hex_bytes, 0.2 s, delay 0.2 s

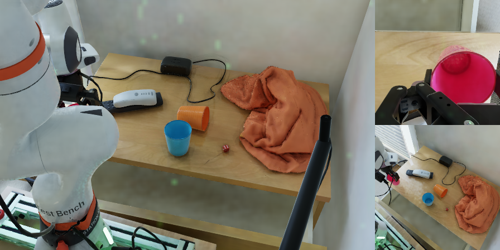R -310 776 809, 0 100 0, -97 0 23, 77. Camera 876, 0 71 71, 100 0 0

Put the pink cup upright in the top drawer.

80080080080080080051C
